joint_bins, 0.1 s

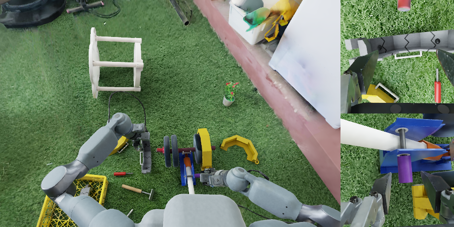R joints -47 31 -31 120 -7 -32 -36, 285 -94 206, 19 42 -89, 96 9 25, 39. L joints 14 -37 36 -86 1 27 71, 451 238 226, -3 -25 -97, -100 -2 4, 70. Camera 63 58 1472, 43 2 -90, 3 -100 -1

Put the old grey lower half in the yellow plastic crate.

128 128 128 128 128 128 128 100 123 123 129 132 130 135 130 177
